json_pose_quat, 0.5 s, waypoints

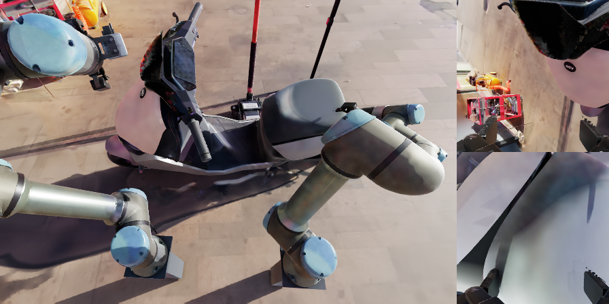R 634 -520 728, 55 47 -69, 32 64 69, 88. L 359 333 1210, 73 35 -59, -53 -26 -81, 88. Camera -133 -32 1568, 54 4 -84, 6 -100 -1
{"right": {"position": [0.634, -0.520, 0.728], "rotation": [0.214, 0.263, 0.881, 0.330], "gripper": 0.088}, "left": {"position": [0.359, 0.333, 1.210], "rotation": [0.381, -0.756, 0.474, -0.243], "gripper": 0.088}}

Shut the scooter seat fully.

{"right": {"position": [0.637, -0.522, 0.721], "rotation": [0.207, 0.266, 0.877, 0.342], "gripper": 0.087}, "left": {"rotation": [0.380, -0.754, 0.474, -0.250]}}
